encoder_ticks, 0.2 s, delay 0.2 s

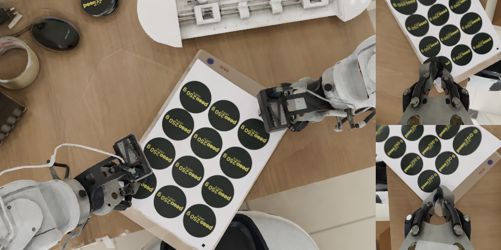R joints -40 -32 14 -92 -55 -43 13, 346 -153 20, 2 67 -74, 100 -4 0, 0. L joints 55 -34 -20 -106 54 -23 -22, 299 105 30, 15 -65 -75, -97 -23 0, 0. Camera 216 34 904, 17 -5 -98, -26 -97 0
1592,1683,2202,1006,1417,1554,2194,0,2669,1659,1826,840,2661,1791,1800,0

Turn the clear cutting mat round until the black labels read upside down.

1592,1683,2202,1006,1418,1554,2195,0,2649,1632,1828,884,2671,1753,1814,0
